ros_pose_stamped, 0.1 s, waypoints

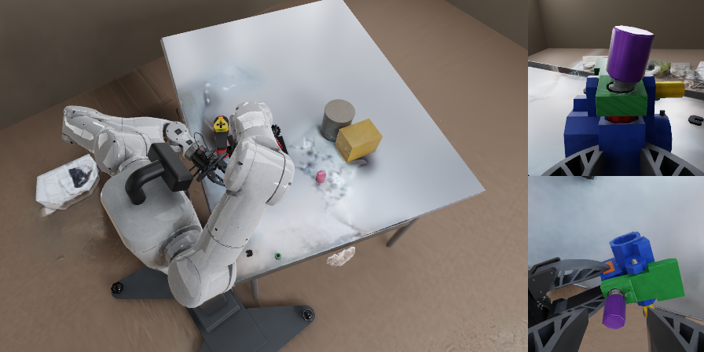R 270 87 228, -17 12 -98, -5 -99 -12, 41. L 253 112 119, 26 -93 -25, -97 -25 -4, 25. Camera -6 -449 1199, 30 41 -86, 81 -59 0
right_pose: {position: {x: 0.2704, y: 0.0873, z: 0.2280}, orientation: {x: -0.994, y: 0.018, z: 0.085, w: 0.060}}
right_gripper: {position: 0.0411}
left_pose: {position: {x: 0.2532, y: 0.1115, z: 0.1188}, orientation: {x: 0.619, y: -0.491, z: 0.494, w: 0.362}}
left_gripper: {position: 0.0251}

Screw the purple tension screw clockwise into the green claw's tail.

right_pose: {position: {x: 0.2674, y: 0.0870, z: 0.2249}, orientation: {x: -0.996, y: 0.013, z: 0.068, w: 0.063}}
right_gripper: {position: 0.0419}
left_pose: {position: {x: 0.2530, y: 0.1120, z: 0.1192}, orientation: {x: 0.621, y: -0.490, z: 0.494, w: 0.361}}
left_gripper: {position: 0.0000}
